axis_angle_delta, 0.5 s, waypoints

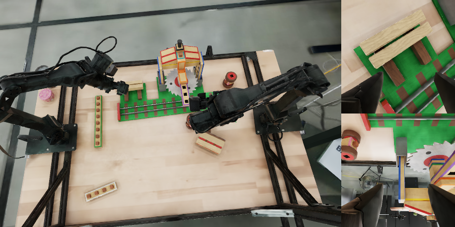R 65 -182 209, 71 2 -71, -3 100 0, 45. L 184 182 94, 18 -45 -87, -50 -81 31, 54. Camera -261 -15 890, 36 -2 -93, -9 -100 -2

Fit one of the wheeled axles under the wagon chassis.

right position: 0.0 0.0 0.0; gripper: 4.6
left position: -3.1 12.7 -1.0; rotation: 0.57 0.44 0.70 40.6; gripper: 5.3
